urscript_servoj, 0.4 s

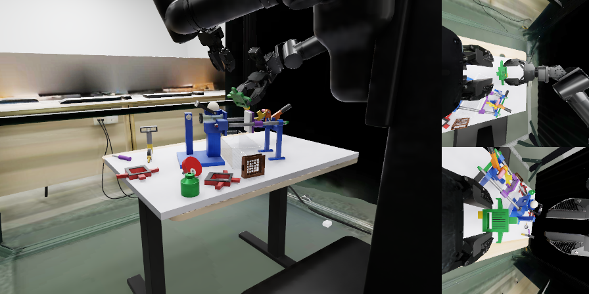R joints 87 -140 -66 -73 -59 -6 53, 520 -58 175, -7 77 -64, 99 12 4, 64. L joints -79 29 -58 -98 10 67 -80, 514 22 311, 3 -53 -85, -100 -4 -1, 33. Camera -407 690 313, 79 -55 -26, -57 -82 0
servoj([1.5182, -2.4517, -1.1547, -1.2787, -1.0383, -0.1048, 0.9244]) # right
rq_move(57) # right
servoj([-1.3760, 0.5064, -1.0166, -1.7030, 0.1738, 1.1617, -1.3952]) # left
rq_move(153) # left

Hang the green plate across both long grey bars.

servoj([1.5356, -2.4244, -1.1810, -1.3123, -1.0970, -0.1082, 0.8992]) # right
rq_move(185) # right
servoj([-1.3746, 0.5064, -1.0164, -1.7021, 0.1738, 1.1604, -1.3941]) # left
rq_move(149) # left
